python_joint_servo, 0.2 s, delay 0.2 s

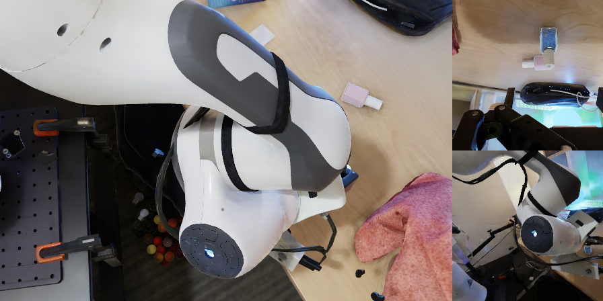R joints 2 18 -14 -134 95 139 -143, 567 -23 135, 52 51 -69, -72 69 -3, 88. Camera 395 -275 926, 4 31 -95, 99 -13 0
arm.servo_j([0.031, 0.310, -0.243, -2.340, 1.661, 2.422, -2.490])
arm.gripper.move(0.088)

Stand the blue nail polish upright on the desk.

arm.servo_j([0.037, 0.290, -0.249, -2.353, 1.615, 2.430, -2.425])
